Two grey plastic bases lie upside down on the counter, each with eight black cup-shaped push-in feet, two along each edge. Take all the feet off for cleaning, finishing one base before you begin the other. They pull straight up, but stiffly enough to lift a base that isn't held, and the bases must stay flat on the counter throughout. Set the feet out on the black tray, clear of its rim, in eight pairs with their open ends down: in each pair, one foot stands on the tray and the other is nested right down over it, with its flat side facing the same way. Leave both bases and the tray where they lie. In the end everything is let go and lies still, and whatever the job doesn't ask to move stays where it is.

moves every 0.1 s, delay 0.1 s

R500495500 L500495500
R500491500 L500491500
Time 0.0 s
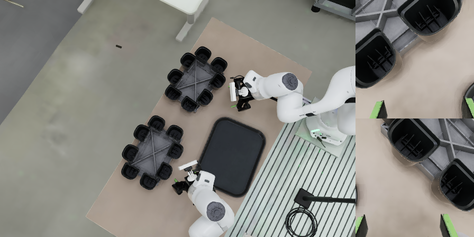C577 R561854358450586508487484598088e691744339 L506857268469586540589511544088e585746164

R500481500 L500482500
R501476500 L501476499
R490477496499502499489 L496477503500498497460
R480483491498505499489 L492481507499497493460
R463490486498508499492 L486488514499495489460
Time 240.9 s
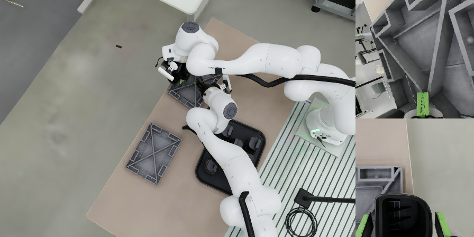C577 R495862384482595475419500559077e620785363 L522871384465570562537571440001e566794237

L500510498
R500500500500500500460 L500514497
R500500500500500500460 L500517496
R500500500500500500460 L500517496
R500500500500500500460 L501517496
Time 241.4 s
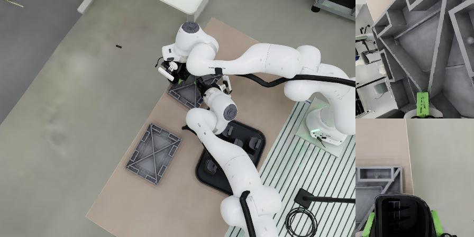C577 R495862384482595475419500559063e620785362 L522871384464569563537572442001e566794237

R500500500500500500460 L501517496497499499500
R500500500500500500460 L500517496497499499500
R500500500500500500460 L500517496
L501517496
L501517496
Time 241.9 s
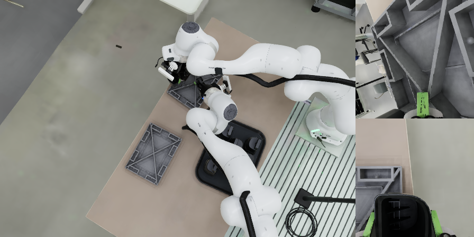C577 R495862384482595475419500559062e620785362 L522871384464569563537572441000e566794237

L500517496
R500498500 L501518496
R500496500 L501519495
R500494500 L501519495
R500492500 L501519495
R500490500 L501519495
R500488500 L501519495
R500486500 L501519495
R500485500 L501519495
R500480500 L501519495
R500478500 L501519495
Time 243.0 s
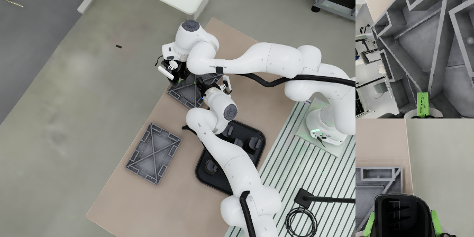C577 R495857384481595475419500559062e621784362 L522871384464569563537572441000e566794237

R501475501 L500508498
R501470501 L500498501
R505467502496502502490 L500486500
R509471503492504504490 L500475501
R514479505487507506490 L500466491500498495540
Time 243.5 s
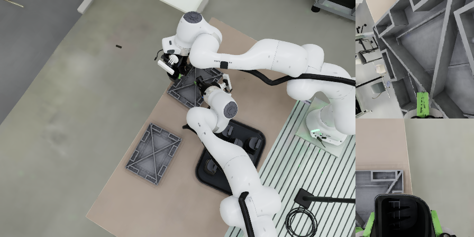C577 R495843384479594472420500560062e624781363 L522868384465571561538571440001e565793236

R516481504484508507490 L501466482499497488540
R519483501481509510490 L500465472498497481540
R522485500479510511490 L499463468498496476540
R526488497476511512490 L500464466498496471540
R526488494474511512490 L501464466498496469537
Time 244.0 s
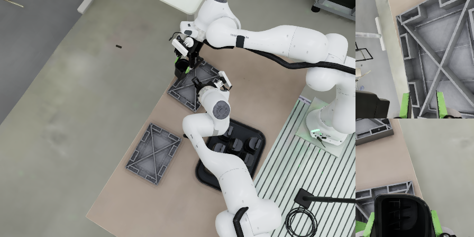C577 R504833386459576449431511571062e638766367 L522849373483579558562555444038e558778224

R526489491472511513490 L498466467499497467528
R527490489471511514490 L497467469501497466518
R528490485471510515490 L498471474502497466508
R528490483471510515490 L497473477502497466500
R526489481470509514490 L499475482503498466500
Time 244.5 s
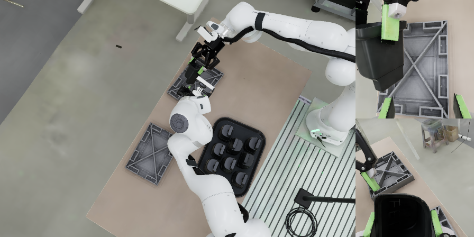C577 R518828381434530431440534573062e652757368 L520831357526576559586509450071e547770209

R525490480471509514490 L497478486505498466500
R522491481472507514490 L498484491505497466500
R521491481473507513490 L500486495505497467500
R518493483476505512490 L503488500505498470500
R516495485479505511490 L503490503505498473500
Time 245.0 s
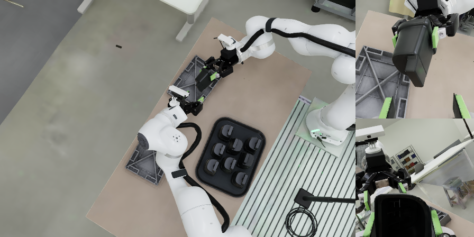C577 R530823372423479439439555557062e657755368 L520821351561543566579460454070e535775203

R511495488483503509490 L507495508504498478500
R508496491487503507490 L510498512503498482500
R504496495494501504490 L517502518501499491500
R501497498 L519505522
R499497500 L519505522
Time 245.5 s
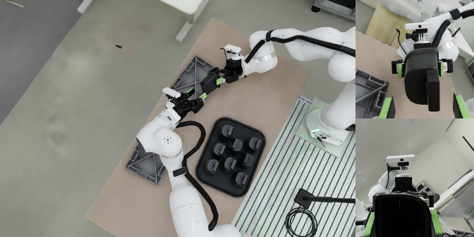C577 R535822367424457451436560548062e655757371 L526820357569520570565441453070e529782204

R500498499 L514505518
L506506510500500500460
L503504506500500500460
L501503503499500500460
L500502502499500500460
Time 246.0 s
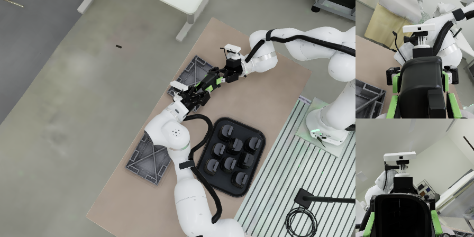C577 R535821367424457451435559548062e655757371 L532821363568520570565441453052e530784209

L500501501499501500460
L500501501500501500460
L501502501500501500460
L501502500
hold
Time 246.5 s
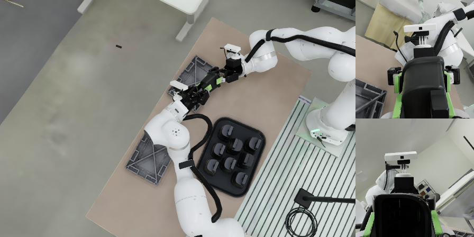C577 R535821368424457451435559548062e655757371 L531821364569520570565441453046e530785209

hold
hold
R500500500499500500514
R500500500499500500514
R501500501500500500514 L500500500
R503502504501501500508 L496499500
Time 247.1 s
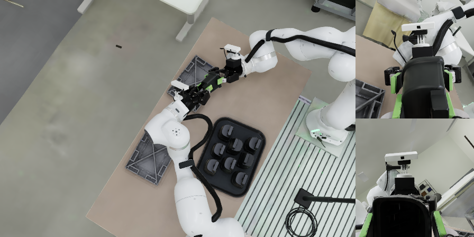C577 R535821367425457451435560547073e655757371 L533822363569520569565441452046e530785209

R509504510 L490497494
R514505514 L489497489
R517504517500503494500 L490500483494502506490
R516502516500505488500 L492504480489503512490
R515498513501509480511 L495507475484505518490
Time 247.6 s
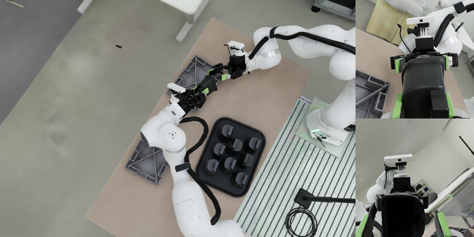C577 R539823373421461453440563549077e659755369 L528822359569527567568442454046e531782207

R514495513502511476511 L496510472482506521490
R514497514502513472508 L496515465479507524490
R513496513501513470500 L497514463478506525490
R511496512501514469500 L500514457478506527490
R511495512501514468500 L501515454479506527490
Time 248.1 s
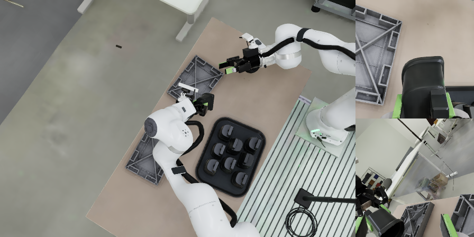C577 R546822381404504471485580559088e679744342 L526828341554573542583459462046e542770205

R510496512501514468500 L503515451481505527490
R509496512501514469500 L504514450482504526490
R509497510501513472500 L505512452484504525490
R509499508501510476500 L505510454486504523490
R506499506501506485500 L502506474493502512490
